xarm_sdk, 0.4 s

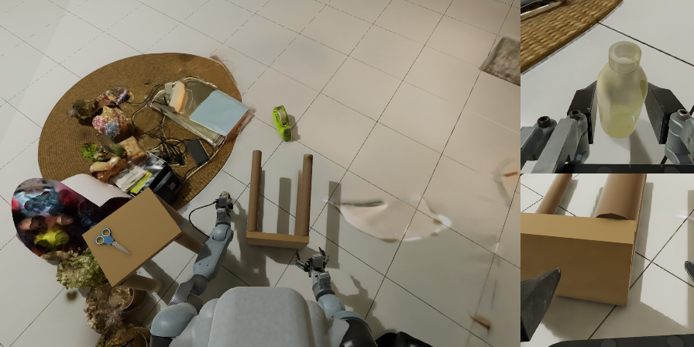R 292 -204 221, 80 12 -59, 14 -99 -2, 101. L 609 214 57, 87 8 -49, 9 -100 -1, 36. Camera 100 0 1458, 41 1 -91, 1 -100 -1
right.set_servo_cartesian([291.8, -203.7, 221.4, -178.3, -53.9, 6.7])
right.set_gripper_position(850)
left.set_servo_cartesian([608.9, 213.6, 57.4, -179.3, -60.5, 4.5])
left.set_gripper_position(300)

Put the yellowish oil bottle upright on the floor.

left.set_servo_cartesian([609.0, 210.2, 49.6, -179.5, -60.4, 4.4])
left.set_gripper_position(0)
